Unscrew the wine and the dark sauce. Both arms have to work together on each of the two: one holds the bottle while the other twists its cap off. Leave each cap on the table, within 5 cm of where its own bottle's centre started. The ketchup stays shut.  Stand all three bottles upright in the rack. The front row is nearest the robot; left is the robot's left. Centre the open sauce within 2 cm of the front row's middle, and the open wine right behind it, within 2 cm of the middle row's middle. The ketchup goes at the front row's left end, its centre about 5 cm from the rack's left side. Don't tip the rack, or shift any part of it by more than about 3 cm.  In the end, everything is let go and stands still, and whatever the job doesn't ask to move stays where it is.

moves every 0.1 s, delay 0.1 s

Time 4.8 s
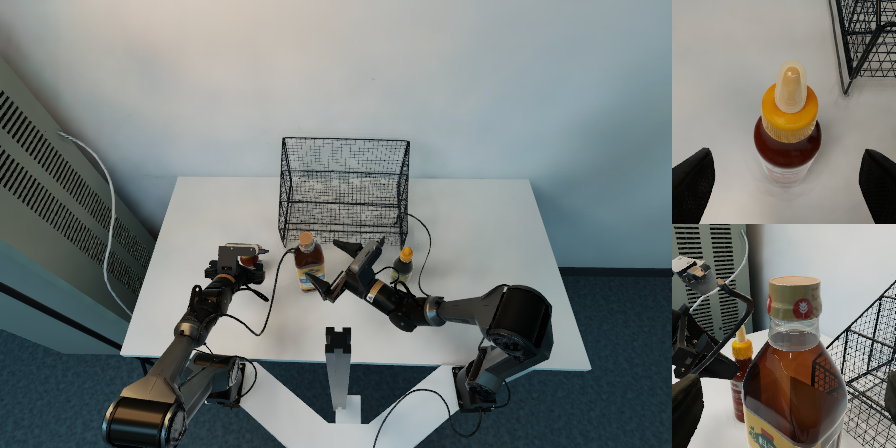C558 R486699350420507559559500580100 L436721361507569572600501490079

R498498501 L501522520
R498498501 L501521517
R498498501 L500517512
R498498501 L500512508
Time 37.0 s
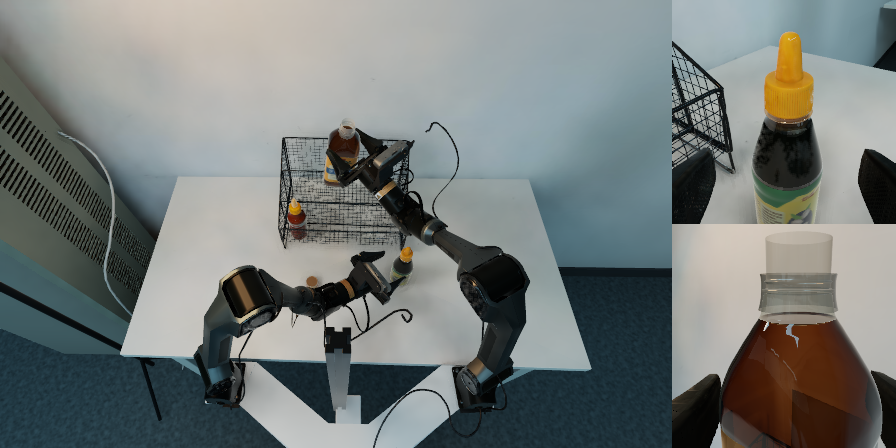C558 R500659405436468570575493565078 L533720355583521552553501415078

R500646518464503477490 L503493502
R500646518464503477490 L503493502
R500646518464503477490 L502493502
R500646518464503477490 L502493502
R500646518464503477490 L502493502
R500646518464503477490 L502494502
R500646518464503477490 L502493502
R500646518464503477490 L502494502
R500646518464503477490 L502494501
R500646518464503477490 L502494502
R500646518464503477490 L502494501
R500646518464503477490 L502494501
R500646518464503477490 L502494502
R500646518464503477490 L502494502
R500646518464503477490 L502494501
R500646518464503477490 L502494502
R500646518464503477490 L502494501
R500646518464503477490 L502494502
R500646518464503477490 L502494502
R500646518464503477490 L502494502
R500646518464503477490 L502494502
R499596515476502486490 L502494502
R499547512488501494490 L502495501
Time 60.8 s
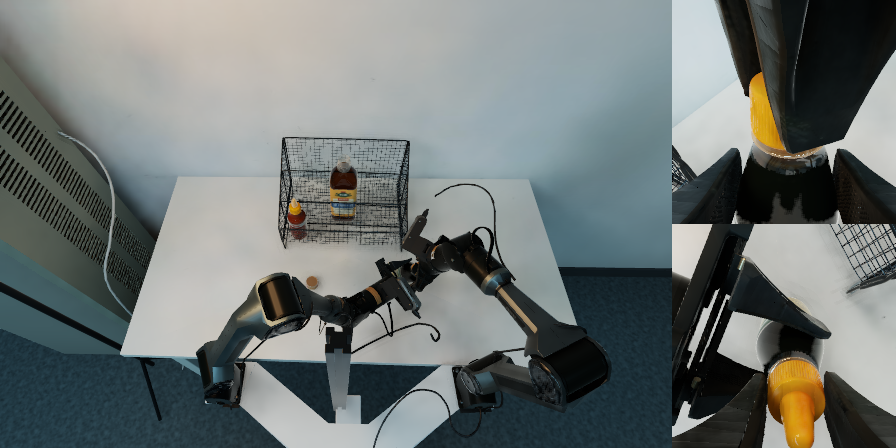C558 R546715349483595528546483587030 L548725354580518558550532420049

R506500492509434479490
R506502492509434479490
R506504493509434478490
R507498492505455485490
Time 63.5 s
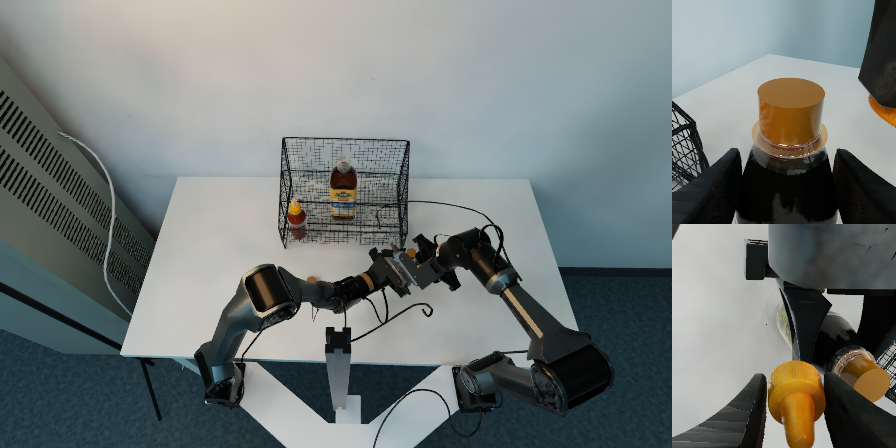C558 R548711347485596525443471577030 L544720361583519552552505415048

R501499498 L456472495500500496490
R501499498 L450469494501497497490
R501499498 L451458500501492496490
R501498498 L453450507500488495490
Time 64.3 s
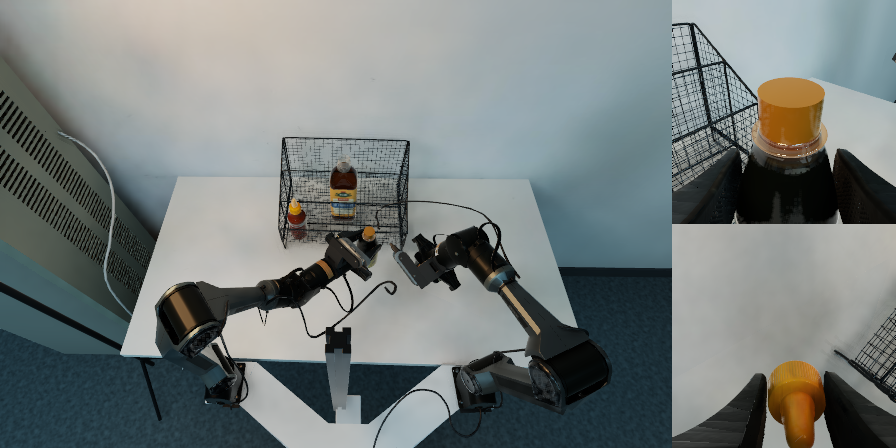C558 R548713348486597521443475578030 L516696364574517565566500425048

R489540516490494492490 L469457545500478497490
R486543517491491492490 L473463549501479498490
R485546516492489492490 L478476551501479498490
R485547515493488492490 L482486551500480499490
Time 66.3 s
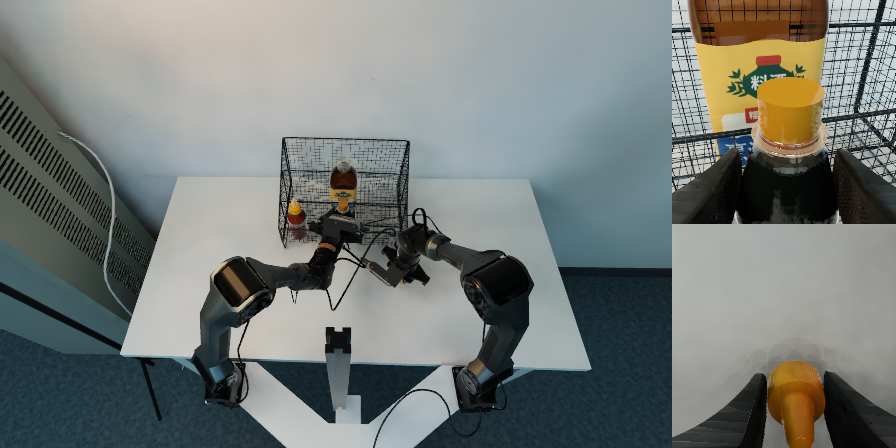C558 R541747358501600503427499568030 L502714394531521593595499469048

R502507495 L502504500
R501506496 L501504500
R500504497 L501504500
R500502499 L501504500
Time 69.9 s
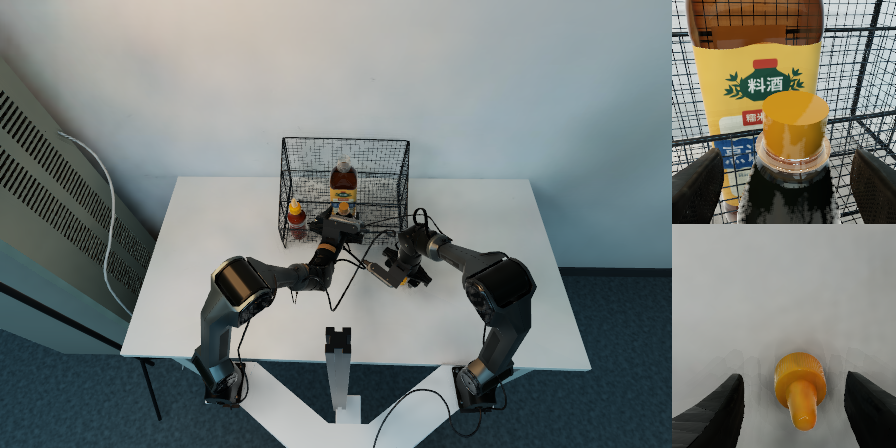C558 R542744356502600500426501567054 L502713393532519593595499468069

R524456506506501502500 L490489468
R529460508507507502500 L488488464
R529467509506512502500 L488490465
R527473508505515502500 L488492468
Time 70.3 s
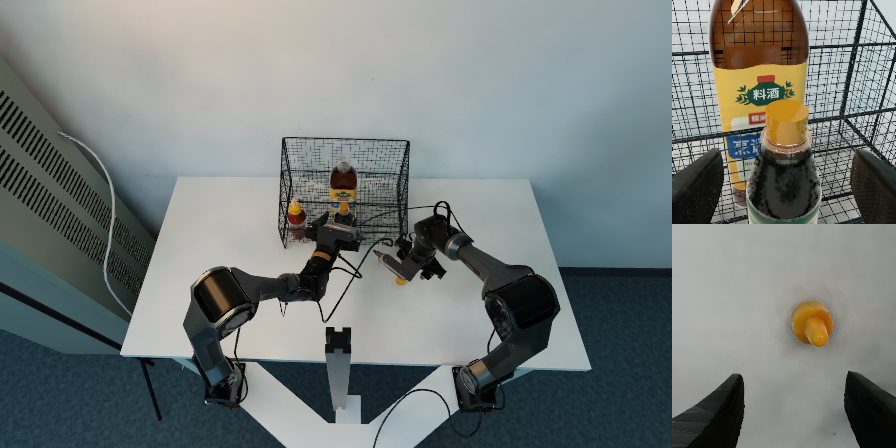C558 R549732357501600506427496569054 L499707384533519593594499467069

R522479506503516502500 L490496476
R518482506502516502500 L492498482
R511486504502511502500 L494500490
R505489503501506502500 L496502494
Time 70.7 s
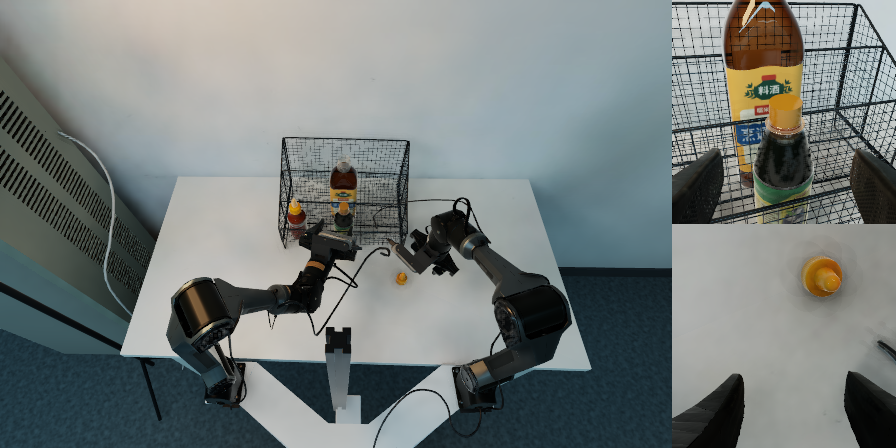C558 R556728359501600509438494578054 L496704377533519592594499467069

R501491502501503501500 L497503497
R500492502501503501500 L498504498
R500492502 L498504498
R499492502501502501500 L498505498
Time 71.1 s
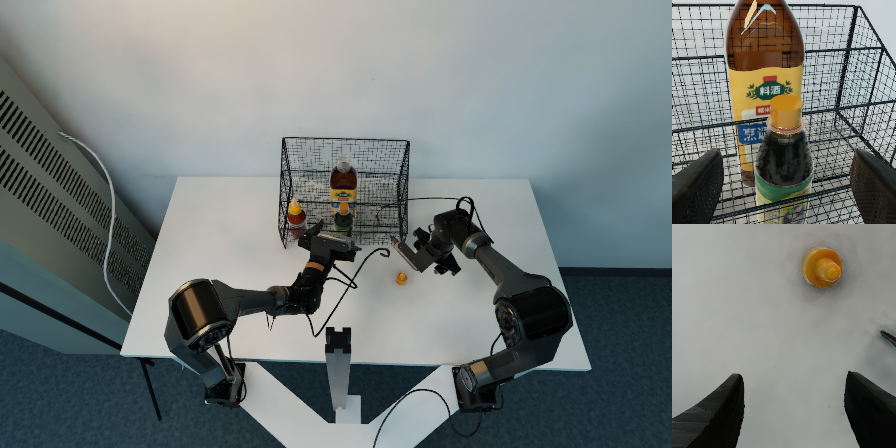C558 R557727359501600509440494579054 L496703376533519593594499467069

R499492502 L498504498
R499493502 L498504498
R499493501 L498504498
R499493501 L498504498
R499493501 L498504498
R499493501 L498504498
R499493501 L499504498
R499494501 L500503499
R500495501
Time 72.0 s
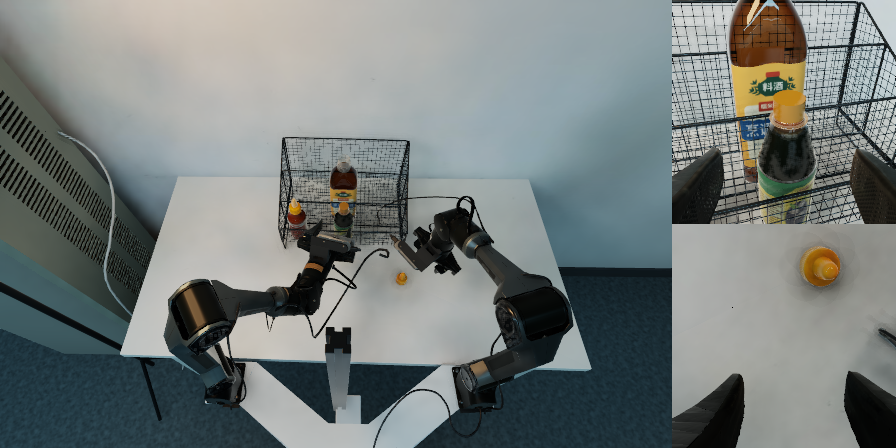C558 R557726359501600509440493580054 L496704376532520593595499468069

R500497501
hold
hold
hold
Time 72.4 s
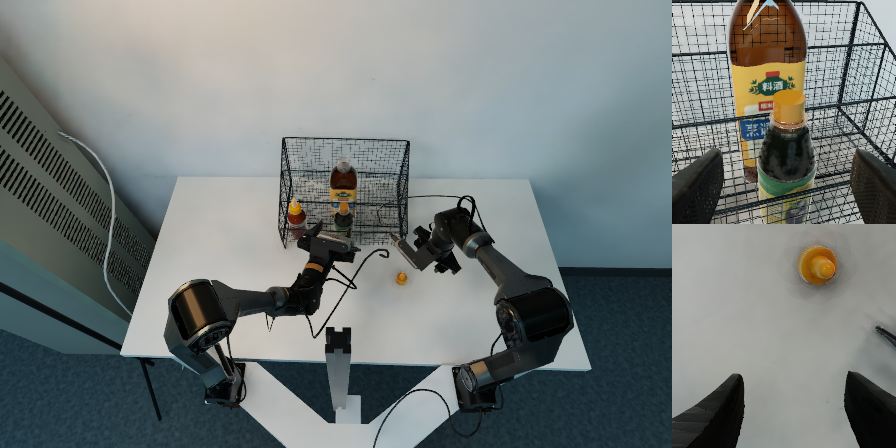C558 R557725359501600510440493580054 L496704376532520593595499467069

hold
hold
hold
hold
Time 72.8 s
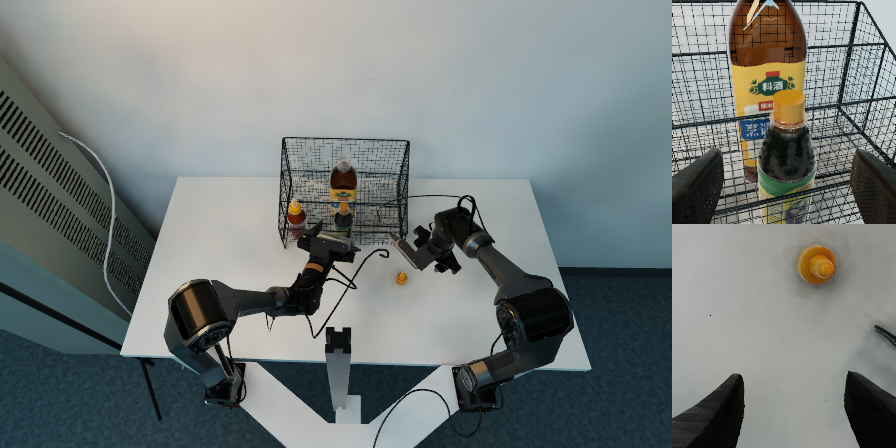C558 R557725359501600510440493580054 L496704376532520593595499467069

hold
hold
hold
hold
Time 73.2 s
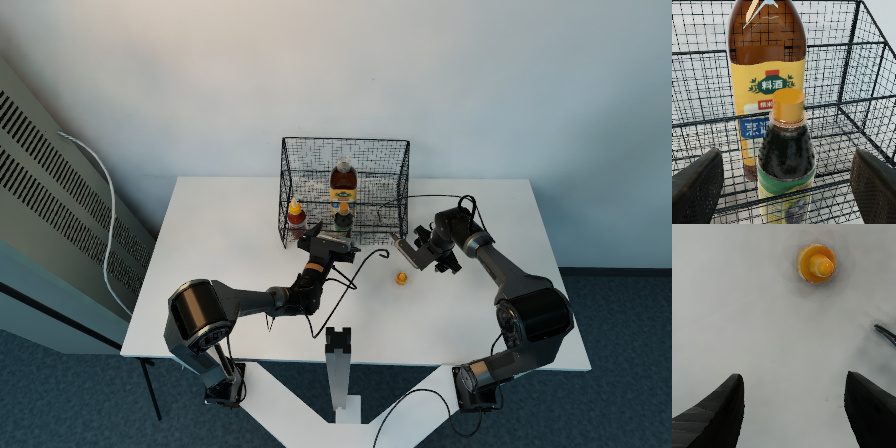C558 R557725360501600510441493580054 L496704376532521592595499467069

hold
hold
hold
hold
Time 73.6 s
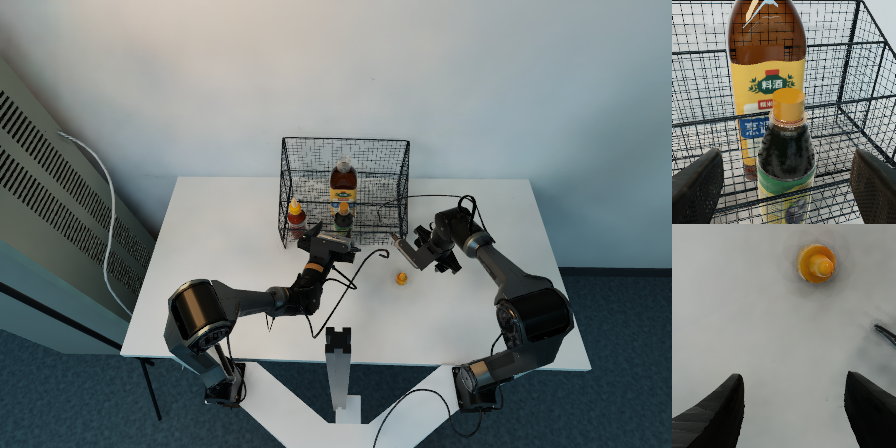C558 R557725360501600510441493580054 L496704376532521592595499467069

done
